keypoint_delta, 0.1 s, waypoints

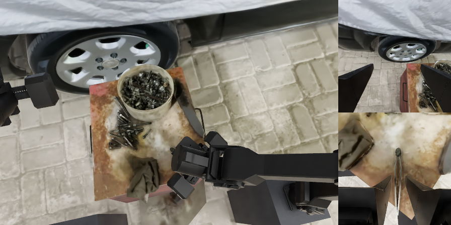R 54 737 137, -32 91 27, 65 0 76, 25. L -319 489 252, -14 66 74, 98 -2 20, 86. Camera 759, 0 93 36, 100 0 0

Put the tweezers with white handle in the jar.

R500508501496499494502500501 L500500500
